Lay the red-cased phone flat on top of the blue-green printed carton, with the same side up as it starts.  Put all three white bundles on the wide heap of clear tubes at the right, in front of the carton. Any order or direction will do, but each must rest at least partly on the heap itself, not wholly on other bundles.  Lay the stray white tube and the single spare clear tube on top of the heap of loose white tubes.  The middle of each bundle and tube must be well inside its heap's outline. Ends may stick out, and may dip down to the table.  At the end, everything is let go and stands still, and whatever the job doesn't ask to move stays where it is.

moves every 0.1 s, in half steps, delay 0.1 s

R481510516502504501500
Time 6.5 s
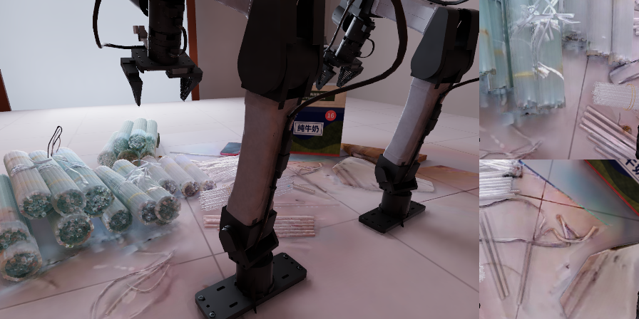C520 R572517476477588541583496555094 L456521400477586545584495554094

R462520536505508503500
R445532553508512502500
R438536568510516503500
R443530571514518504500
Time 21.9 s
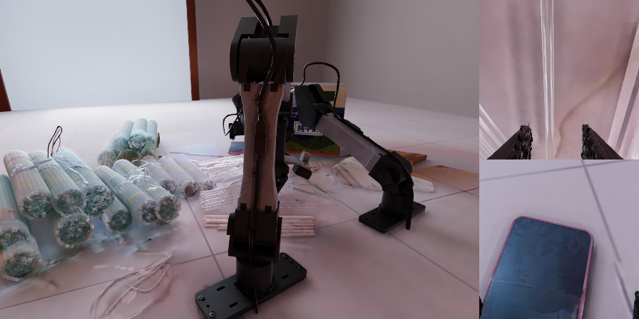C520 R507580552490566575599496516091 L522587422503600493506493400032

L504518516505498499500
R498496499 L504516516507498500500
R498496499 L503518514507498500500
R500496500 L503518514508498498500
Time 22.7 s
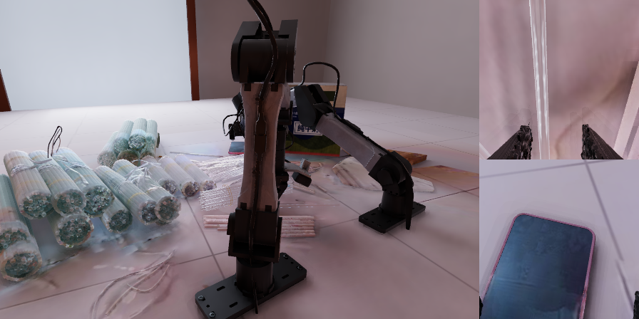C520 R507581551490566574599497516091 L522592421503600493506493400032

R499494502 L503518518505498499500
R499494502 L503518518508498498500
R499494502 L503516518508498498500
R499494502 L502516515508498498500
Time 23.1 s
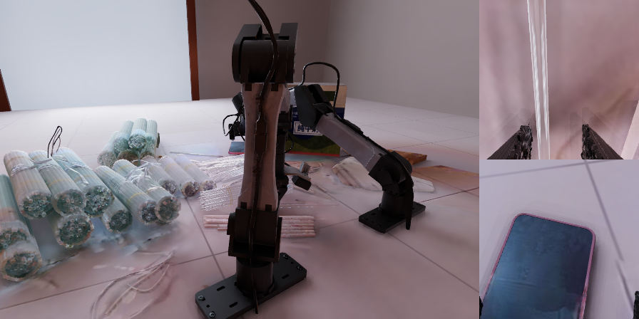C520 R507581551490566574599497516091 L522594421503600493506493400032

R499494502 L503518518508498498500
R499492502 L500500500500500500500
R499494502
R497494501 L500498500
R499494502 L500496500
R499492502 L500494500
R499494502 L500492500
R497494501 L500490500
R499494502 L499488502
R499494502 L500488500
R494494491503506499500 L499488502
R489494484504510500500 L499488502
R486494477507516500500 L500490500
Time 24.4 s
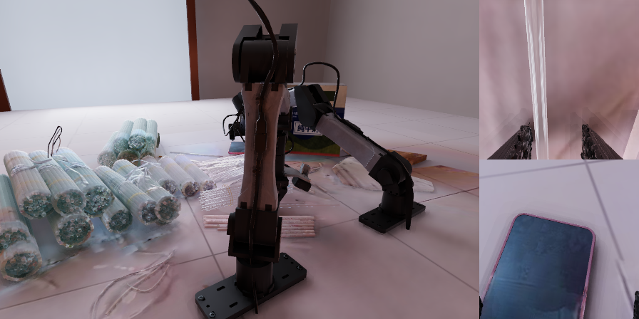C520 R507581551490566575599497516091 L522595421503600493506493400032

R483494471507518500500 L500488500
R484492472508518498500 L500490500
R493492477508518498500 L499488502
R504492486507518497500 L499488502
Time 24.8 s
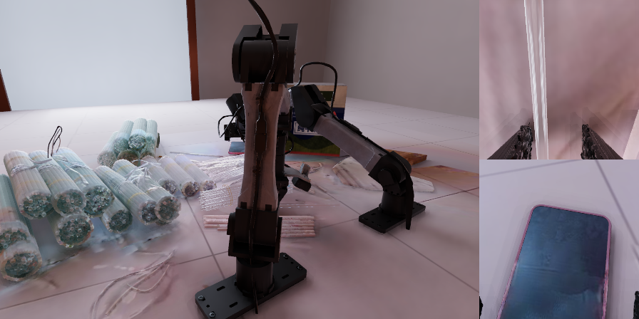C520 R502581547492564576599498512091 L522595421503600493506493400032

R509494489507518497500 L500490500
R507494488505518496500 L500490500
R505496484505516496500 L499490502
R501496482503514495500 L499488502
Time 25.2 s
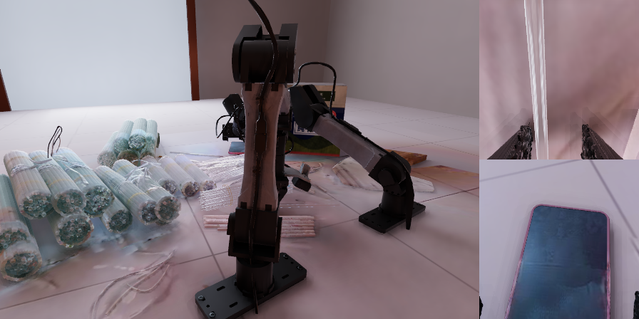C520 R501580545496562578600499506091 L522595421503600493506493400032

R504500486503512495500 L499488502
R508500491501510494500 L500490500
R512502496501508494500 L499488502
R514502497500506493500 L499490502
